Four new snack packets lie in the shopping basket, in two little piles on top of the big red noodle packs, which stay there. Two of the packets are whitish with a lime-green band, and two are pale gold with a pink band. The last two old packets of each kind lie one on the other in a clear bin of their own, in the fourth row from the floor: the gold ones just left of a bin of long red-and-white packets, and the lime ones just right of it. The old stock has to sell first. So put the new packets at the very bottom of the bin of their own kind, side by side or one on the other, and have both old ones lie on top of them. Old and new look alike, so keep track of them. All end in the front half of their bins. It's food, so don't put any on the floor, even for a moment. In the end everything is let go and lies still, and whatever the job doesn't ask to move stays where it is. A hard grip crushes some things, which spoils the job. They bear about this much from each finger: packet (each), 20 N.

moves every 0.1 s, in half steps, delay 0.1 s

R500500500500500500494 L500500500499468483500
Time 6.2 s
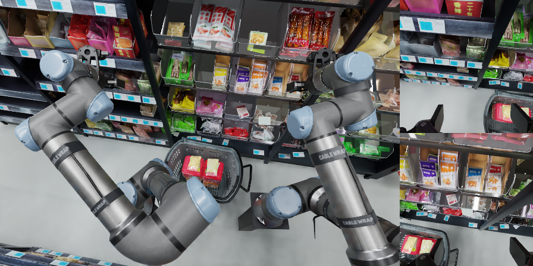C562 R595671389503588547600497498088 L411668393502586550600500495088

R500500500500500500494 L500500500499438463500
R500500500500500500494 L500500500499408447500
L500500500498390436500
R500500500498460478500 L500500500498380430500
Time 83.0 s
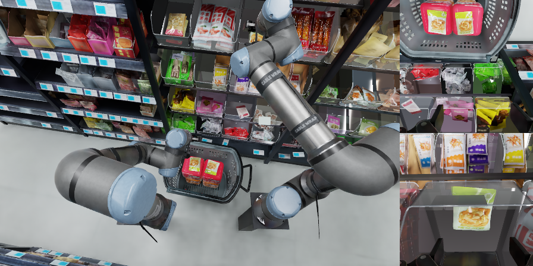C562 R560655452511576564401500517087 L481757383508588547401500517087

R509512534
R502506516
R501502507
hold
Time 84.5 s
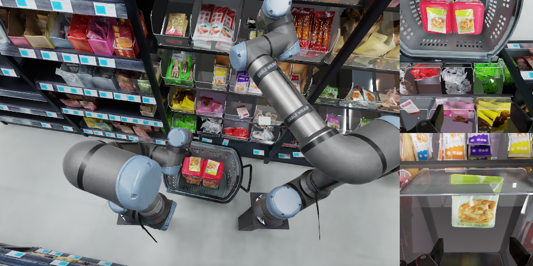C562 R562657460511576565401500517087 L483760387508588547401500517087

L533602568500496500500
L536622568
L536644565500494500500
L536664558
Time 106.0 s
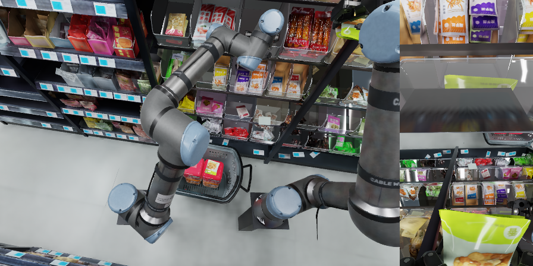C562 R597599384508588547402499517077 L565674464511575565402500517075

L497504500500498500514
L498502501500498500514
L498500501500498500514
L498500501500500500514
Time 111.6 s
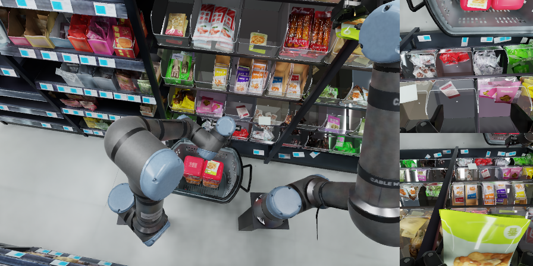C562 R597599384508588547402499517077 L531752397511586550402499522088

L415580402
L437554427
L458532454
L476518473
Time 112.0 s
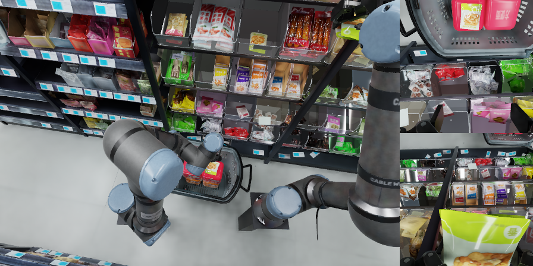C562 R597599384508588547402499517077 L519765382511588547403500523088

L487508487
L493504495
hold
hold
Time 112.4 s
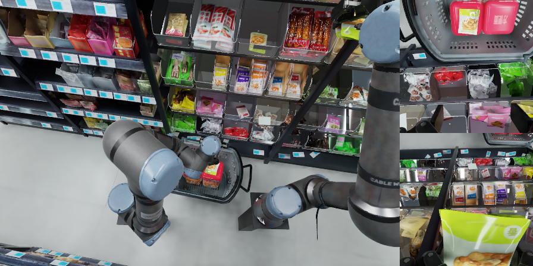C562 R597599384508588547402499517077 L516767380511588547403500523088

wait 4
L502506503
L510522510
L519550521
L530584532500502500500
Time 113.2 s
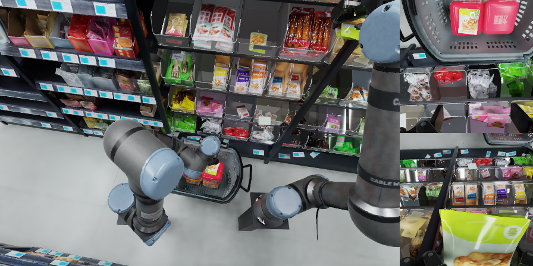C562 R597599384508588547402499517077 L516768380511588547403500523088

L539622540
L543658545500504500500
L542692543500506500500
L534722534498506501500
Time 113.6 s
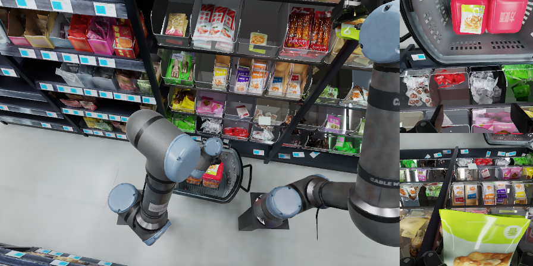C562 R597599384508588547402499517077 L521781385511588547403500523088

L522746521498506501500
L508760504500506500500
L499702496
L488702481
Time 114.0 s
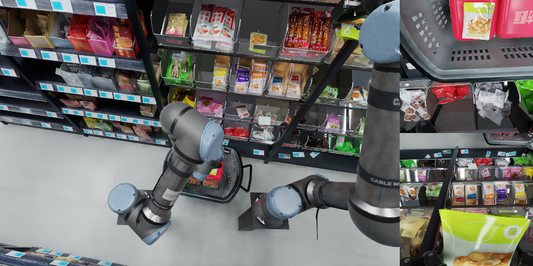C562 R597599384508588547402499517077 L524808388512588546403500526088

L475696469500504500500
L468698459
L462688451500504500500
L462664451
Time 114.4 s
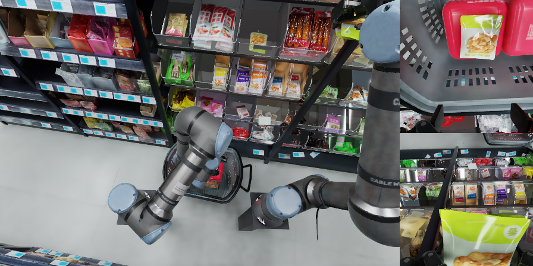C562 R597599384508588547402499517077 L522832385513588546404500527088

L467624458
L476582470
L485548481
L493526491
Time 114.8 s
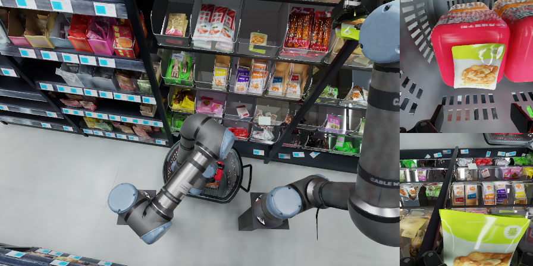C562 R597599384508588547402499517077 L518847381514588546404500528088

L496512495
L499506498
hold
hold
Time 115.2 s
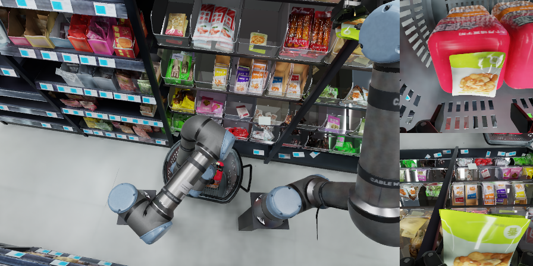C562 R597599384508588547402499517077 L517850379514588546404500529088

L501496502
L501496502
L501496502
L501496502
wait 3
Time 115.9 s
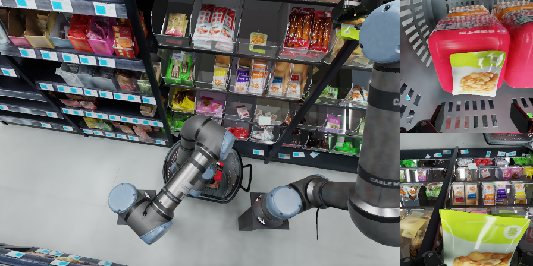C562 R597599384508588547402499517077 L517850379514588546404500529088

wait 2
L499512498500502500500
L500524500
L498532501498504501500
L498538501
L498538501500504503500
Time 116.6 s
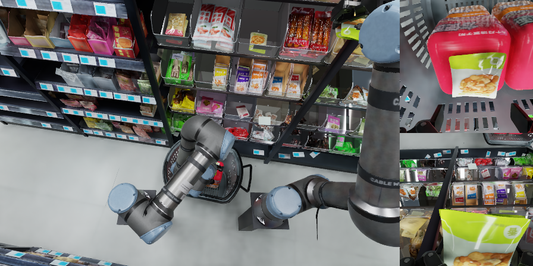C562 R597599384508588547402499517077 L517852379514588546404500529088

L498538501
L500532500
L500528500
L500526500
